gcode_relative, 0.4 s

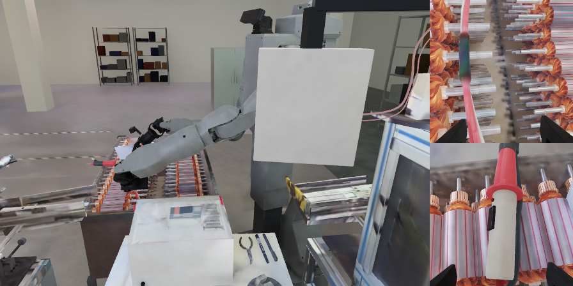R 687 -284 164, 69 -22 -69, -32 -95 -2, 67. L 696 73 138, -31 -68 -67, -94 32 12, 54. Camera 765 1237 747, -32 -88 -34, -94 34 0

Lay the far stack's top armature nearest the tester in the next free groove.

T1 G91 G1 X0.0 Y0.0 Z0.0 A0.0 B0.0 C0.0 S68.1
T2 G91 G1 X28.9 Y9.7 Z-1.6 A3.7 B0.9 C16.2 S53.2
